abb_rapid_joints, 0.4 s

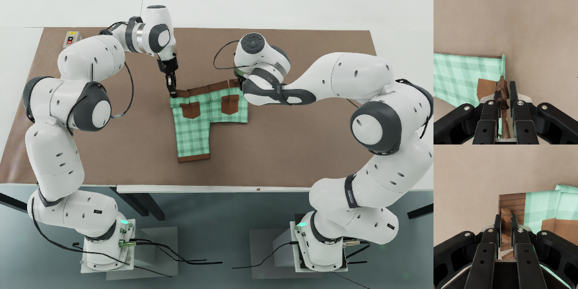R joints -32 18 64 -121 -38 141 142, 552 -105 103, 31 3 -95, -95 -8 -31, 14. L joints -12 26 -14 -96 -8 100 -115, 512 166 61, -42 -9 -90, 90 8 -43, 12. Camera -195 -14 1123, 41 0 -91, 1 -100 0
T_ROB_R: MoveAbsJ [-32.3,17.8,64.2,-121.0,-38.3,140.6,141.7], vmax, fine, tool0;
T_ROB_R: g_MoveTo 13.6;
T_ROB_L: MoveAbsJ [-12.2,25.8,-13.9,-96.2,-7.9,100.3,-114.8], vmax, fine, tool0;
T_ROB_L: g_MoveTo 12.3;

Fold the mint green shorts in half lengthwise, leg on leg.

T_ROB_R: MoveAbsJ [-28.9,20.4,61.7,-119.2,-40.3,138.9,143.6], vmax, fine, tool0;
T_ROB_R: g_MoveTo 0.3;
T_ROB_L: MoveAbsJ [-11.5,27.3,-13.5,-93.6,-7.7,99.7,-113.2], vmax, fine, tool0;
T_ROB_L: g_MoveTo 0.1;
